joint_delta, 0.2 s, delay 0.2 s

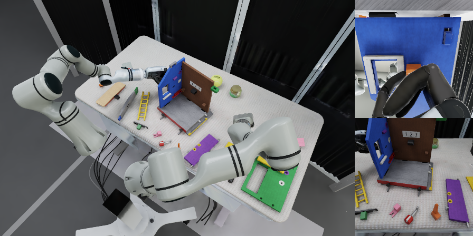R joints 56 -56 9 -104 -11 28 -77, 420 -287 97, -27 -6 -96, 86 43 -27, 38, tips -18 94 114, -33 126 135, -29 87 77, -41 86 60, -60 81 54. L joints -44 -90 -11 -58 98 46 -75, 473 123 130, -14 -99 0, 99 -14 0, 26, tips 16 95 111, 41 116 138, 36 84 80, 48 85 63, 64 81 53. Camera -136 -338 976, 46 31 -83, 57 -82 0

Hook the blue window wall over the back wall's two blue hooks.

R500500500500500500500505t500500499i500499500m500500500 L497500505511506506492474t500500500i500500500
